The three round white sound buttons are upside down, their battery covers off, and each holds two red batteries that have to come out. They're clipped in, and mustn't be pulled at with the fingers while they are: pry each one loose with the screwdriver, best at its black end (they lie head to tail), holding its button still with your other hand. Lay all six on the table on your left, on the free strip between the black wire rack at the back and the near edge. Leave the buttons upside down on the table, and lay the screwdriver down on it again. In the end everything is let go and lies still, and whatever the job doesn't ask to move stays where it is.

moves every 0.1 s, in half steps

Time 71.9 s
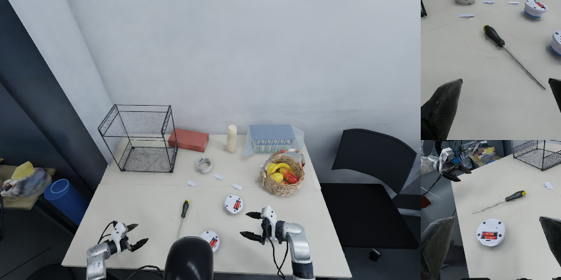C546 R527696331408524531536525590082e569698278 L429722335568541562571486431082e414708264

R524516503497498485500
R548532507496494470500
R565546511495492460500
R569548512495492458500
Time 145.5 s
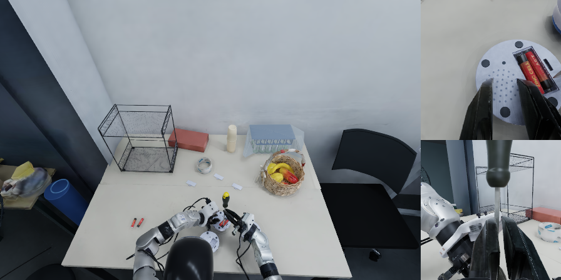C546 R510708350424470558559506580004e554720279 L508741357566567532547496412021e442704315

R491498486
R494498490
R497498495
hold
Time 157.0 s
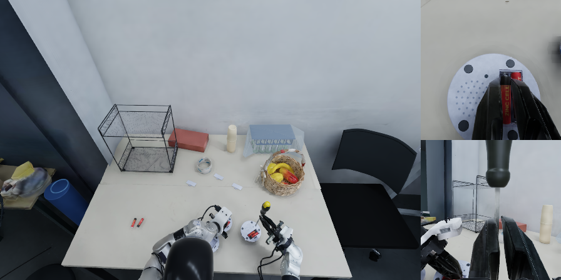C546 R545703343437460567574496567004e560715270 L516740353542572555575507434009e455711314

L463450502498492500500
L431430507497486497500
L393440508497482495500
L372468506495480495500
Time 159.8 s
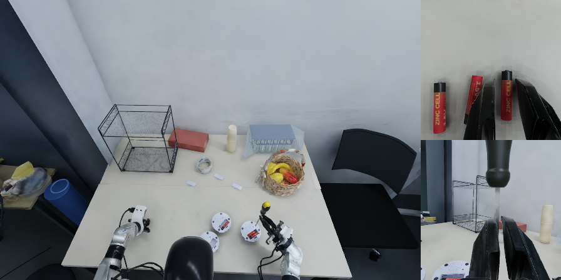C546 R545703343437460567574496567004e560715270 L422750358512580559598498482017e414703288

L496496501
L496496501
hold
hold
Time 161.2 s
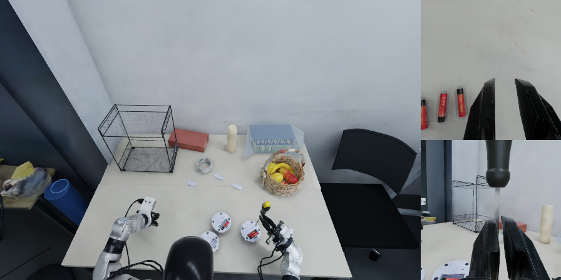C546 R545703343437460567574496567004e560715270 L442731357525579556595493468017e415699294

L648500472492526490500
L647498474492524490500
L648502472492526492500e542510549
L651506469490526491500e547506548
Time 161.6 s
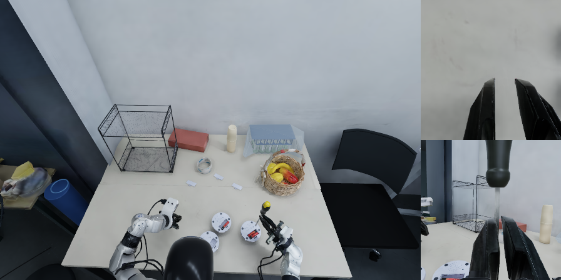C546 R545703343437460567574496567004e560715270 L467730354537579550589487455017e424705303

L652506473492524490500
L657508470490526490500
L650504473492524492500
L645504476491524494500
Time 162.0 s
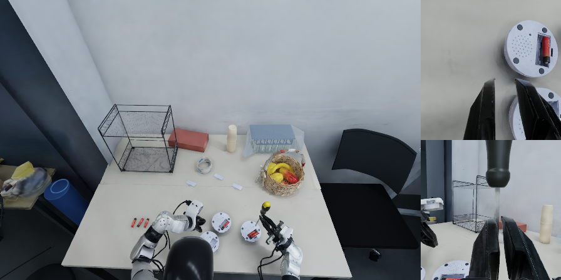C546 R545703343437460567574496567004e560715270 L495730350550577540579478443017e438709311

L619520480493520496500
L600536486495518497500
L566534488498514498500
L549522493500512500500
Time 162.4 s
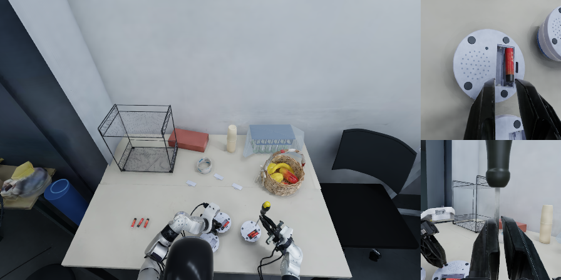C546 R545703343437460567574496567004e560715270 L509735348555577533574474438017e449711313

L528510494502508500500
L520502492502506500500
L514498493
L512496491
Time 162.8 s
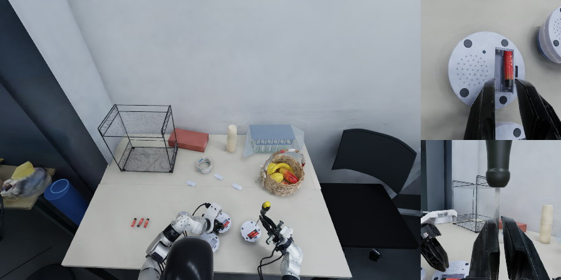C546 R545703343437460567574496567004e560715270 L511736348555577533574474437017e450711313

L514498491500506500500
L515496489500506498500
L510498492
L505498495
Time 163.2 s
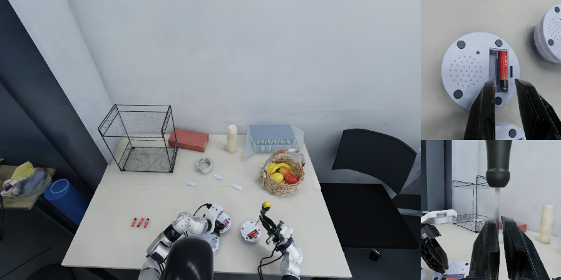C546 R545703343437460567574496567004e560715270 L512736347556576532572474436017e451711313

L505498497
hold
hold
L502508500500502498500
L504514501501502494500
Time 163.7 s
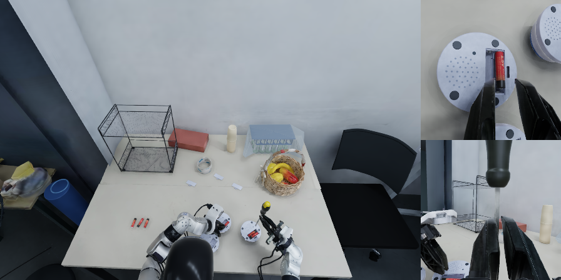C546 R545703343437460567574496567004e560715270 L513736347557576531571473435017e450711313

L504518501502502492500
L500516500
L500514500
L500516498
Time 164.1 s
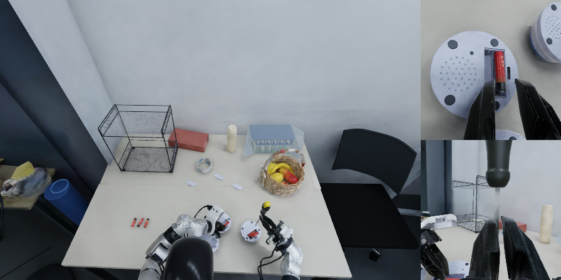C546 R545703343437460567574496567004e560715270 L514739347560574531570472434017e450712312

L500516498
L500514498
L500510498
L500508498
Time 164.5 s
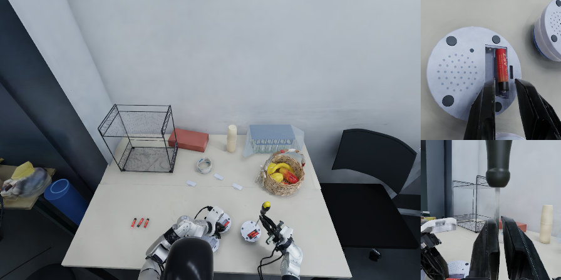C546 R545703343437460567574496567004e560715270 L514740347560574532570472434017e450713312

L498506500
L498504500
L498504498
L498504498
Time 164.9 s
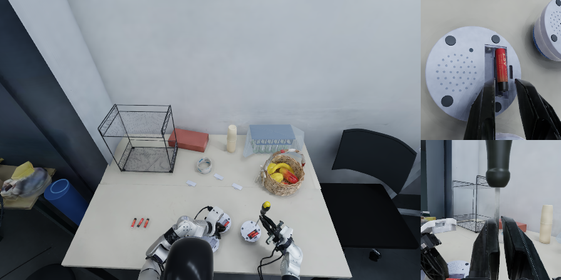C546 R545703343437460567574496567004e560715270 L514740346560574532570472434017e450713311

L498504500
hold
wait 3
L500500500500500500495
L500500500500500498495
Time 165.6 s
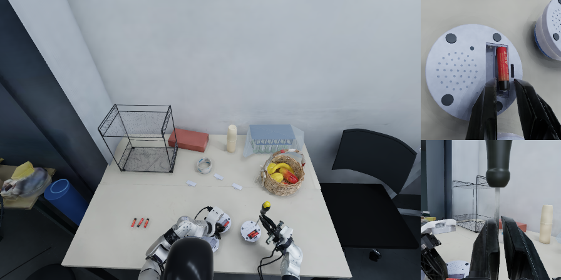C546 R545703343437460567574496567004e560715270 L514741346559574532570472434014e449713311

L500500500500500498495
L500498500500500500495
L500498500500500500495
L500498500500500500495
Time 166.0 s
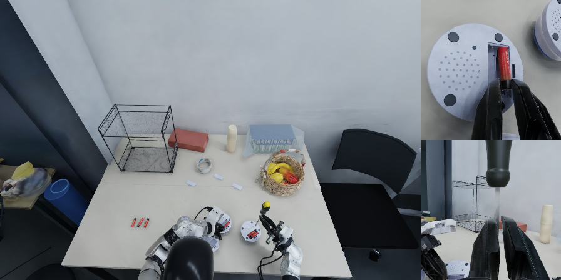C546 R545703343437460567574496567004e560715270 L514741346560574532570471434009e449714311

L500498500500500500495
L500498500500500500495
L500498500500500500508
hold
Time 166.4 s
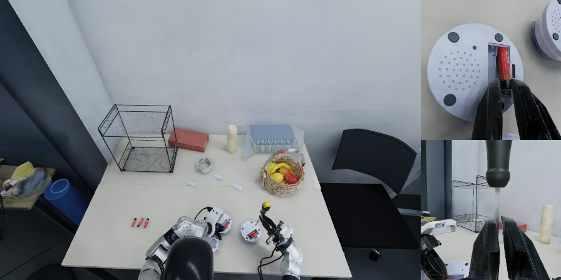C546 R545703343437460567574496567004e560715270 L514741346560574532570471434010e449713311

hold
hold
L500486500
L500474500
L466450496502494502500
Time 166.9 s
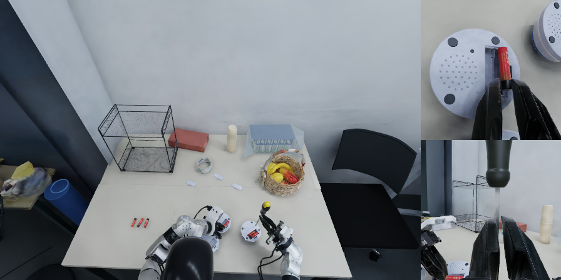C546 R545703343437460567574496567004e560715270 L513738347559574533571472435010e448713311

L430436492505488505500
L389450485507484504500
L368478478505482505500
L357490478507482504500
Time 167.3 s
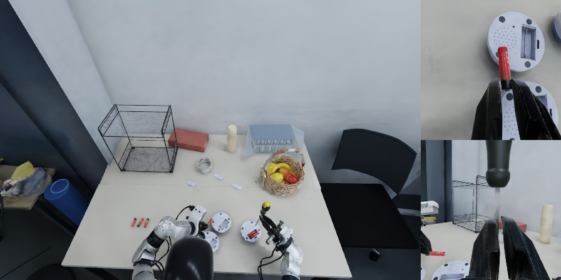C546 R545703343437460567574496567004e560715270 L492732345551575542579479442010e435712306

L363488479507482504500
L368488478506482501500
L369488480506480501500
L361488487510478502500e432450392
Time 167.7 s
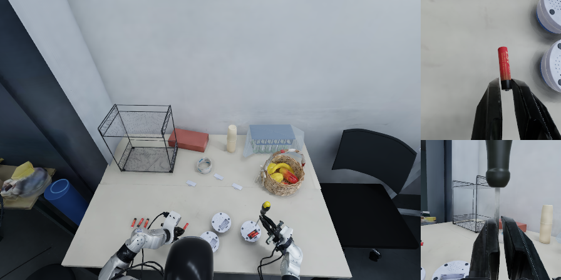C546 R545703343437460567574496567004e560715270 L466733340543577548586482452010e416704290

L351484495515478506500e449452390
L347478504519478506500
L347478504519478506500
L336474510520476513500
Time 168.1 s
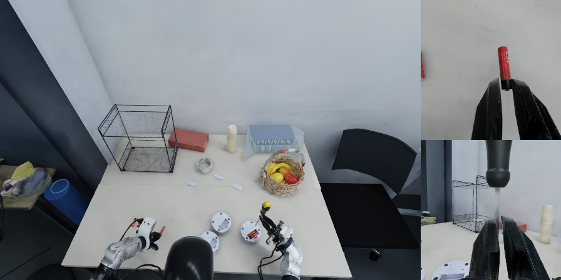C546 R545703343437460567574496567004e560715270 L441733336535575556591485462010e410699272

L331478504519474515500
L340498500515476514500
L347518496513476513500
L367560496513476515500
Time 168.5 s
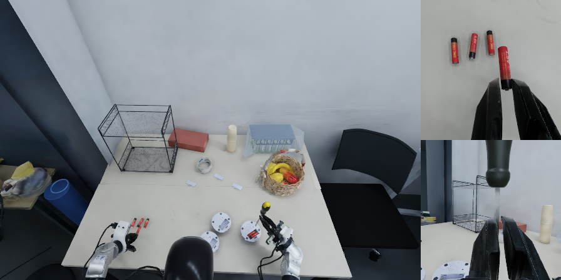C546 R545703343437460567574496567004e560715270 L416735337523571566596493475010e411699263

L387600491509476514500
L431594488502486511500
L463566490498496510500
L482538488496500507500
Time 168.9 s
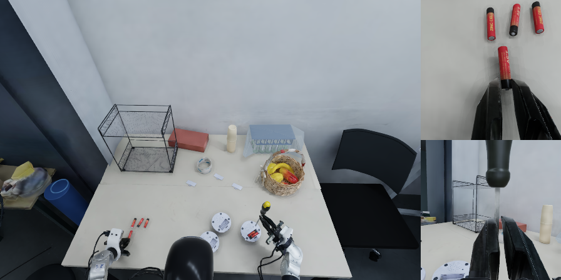C546 R545703343437460567574496567004e560715270 L406747337515569571598497483010e413704262

L488524489
L490514490
L492508492
L490506491497500503514
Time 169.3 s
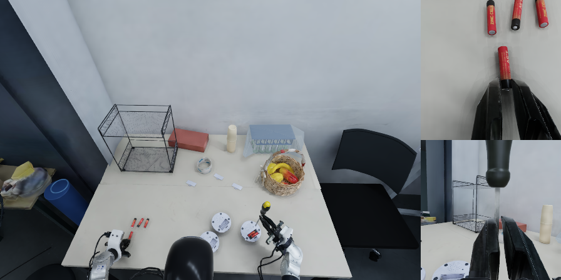C546 R545703343437460567574496567004e560715270 L406749336515569571598497482012e413705262

L490506491497500503507
L490506490
L494504492
L495502495
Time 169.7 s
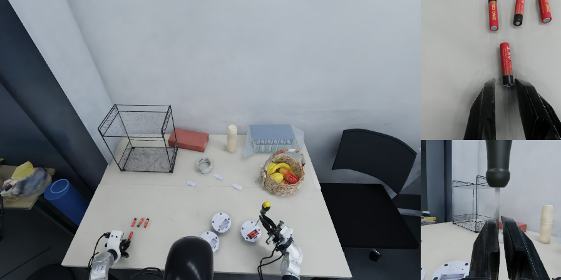C546 R545703343437460567574496567004e560715270 L405750336514570570598498482017e413705262

L497500497
L497500497
hold
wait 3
L500486500
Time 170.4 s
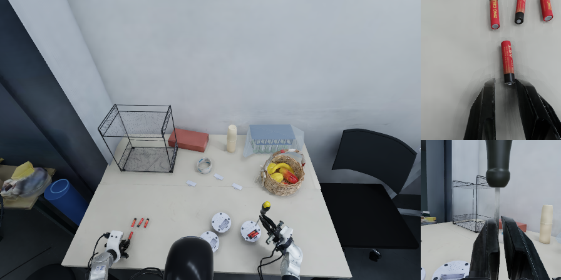C546 R545703343437460567574496567004e560715270 L405749335513570570598499482017e413704262

L500474500
L530436503500512498500
L556404507499522496500
L592406509499532496500
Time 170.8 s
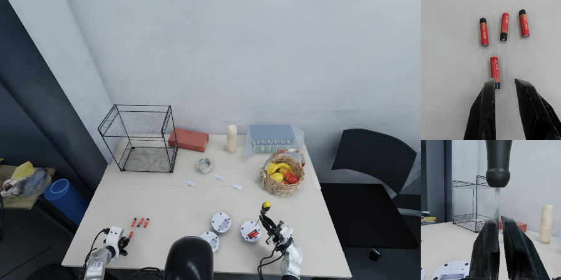C546 R545703343437460567574496567004e560715270 L410738335519571568597500474017e411699261

L614422512501534494500
L636460508501534494500
L646482509499534496500
L654498508498536498500
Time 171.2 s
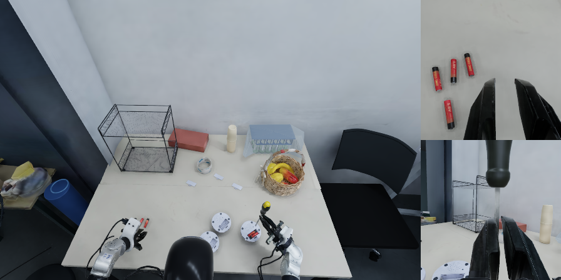C546 R545703343437460567574496567004e560715270 L432729339534568564589499454017e410696266

L657510503495536497500
L657518497493536496500
L655520496490534498500
L654524492488534499504e534542610
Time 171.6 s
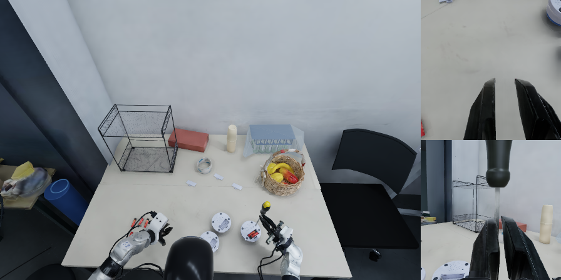C546 R545703343437460567574496567004e560715270 L460727343548566558577500436017e412699282

L653532486484536500500e556552615
L649532487487538503500
L644532490488536506500
L643528494490536508500
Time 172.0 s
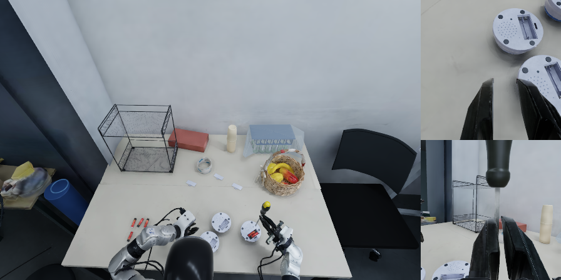C546 R545703343437460567574496567004e560715270 L488728342562566543560496420020e424706302

L641520501494536507500
L642518506496536507500
L641518510499534506500
L647510511501536504500
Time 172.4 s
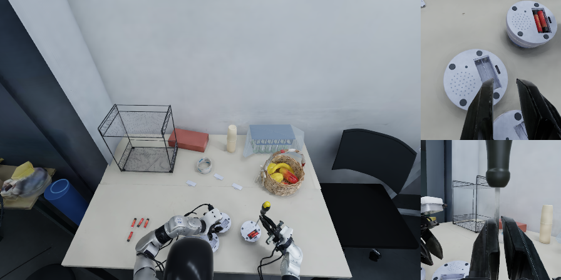C546 R545703343437460567574496567004e560715270 L514730343569567527541494409020e444705315

L642510514503534505500
L622522514503530505500
L601534515503526503500
L567530513505520503500
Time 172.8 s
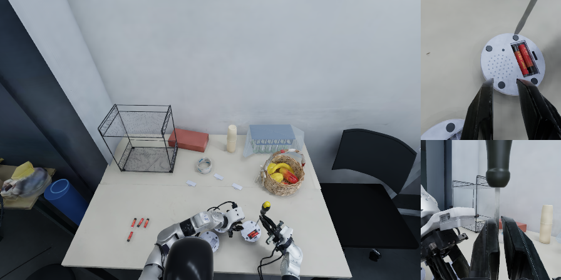C546 R545703343437460567574496567004e560715270 L535734344572568513524493403020e462700319

L544518512507514504500
L523504507508510502500
L516496500506508501500
L511492498506506501500
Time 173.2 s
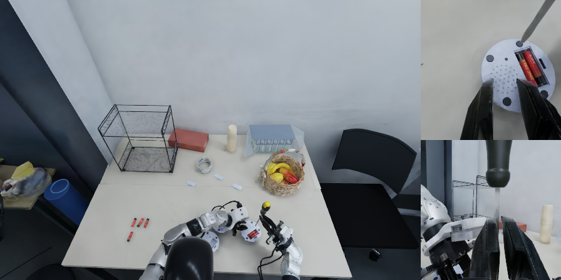C546 R545703343437460567574496567004e560715270 L538736346573568511521493403020e467699318

L509490498506504501500
L512490494506506501500
L512488492506506501500
L507492495
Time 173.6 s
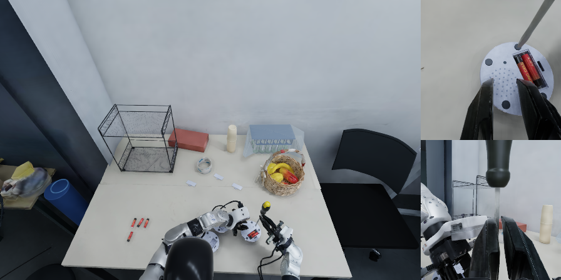C546 R545703343437460567574496567004e560715270 L539735346573568511520495402020e468698318

L505496497
L502498498
hold
hold
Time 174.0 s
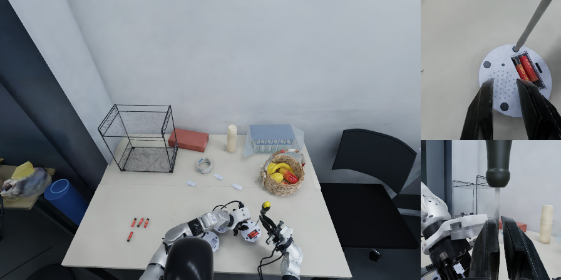C546 R545703343437460567574496567004e560715270 L540735345572568511519496402020e468698318

hold
R501506504497502497497 L502508500
R500512510493502496497 L504516501
R499518514491502496497 L506522501
R497522514489500495497 L506524499500502498500
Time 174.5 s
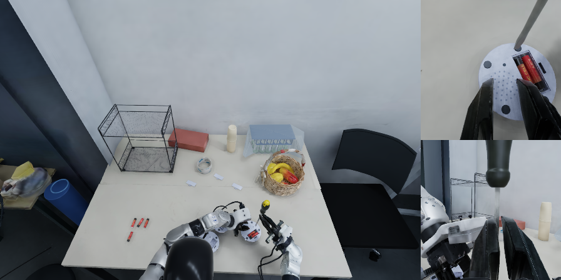C546 R545704345438462568575497567004e560715271 L541737345572568511519496402020e469698317

R498516510491500496497 L502520498
R498516510491500496497 L500516502
R500516510491500496497 L498514502
R500514510493500496497 L497514503
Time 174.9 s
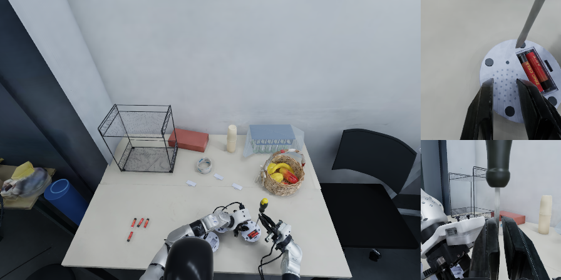C546 R545706346437467570575499567004e560714272 L541739346572568511519497402020e470699317

R500516510491500496497 L500516502
R497516512491500496497 L497518503
R498516510491500496497 L498518502
R499510506495502497497 L496516499
